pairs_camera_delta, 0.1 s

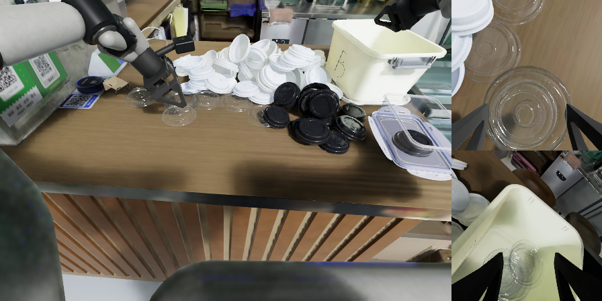R 410 -349 568, -14 -28 95, 75 -65 -8, 48. L -117 -139 567, 51 50 70, 29 67 -69, 72. Base. Camera 373, 1 -70 -72

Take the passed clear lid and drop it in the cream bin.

R: position x=-19 y=+5 z=-14 rotation rx=+4.3 ry=-2.5 rz=-6.6 grip=+1 | L: position x=+15 y=-9 z=-9 rotation rx=-0.4 ry=+2.5 rz=+0.6 grip=-1 | base forward=+0 left=+0 turn_left=+0.0
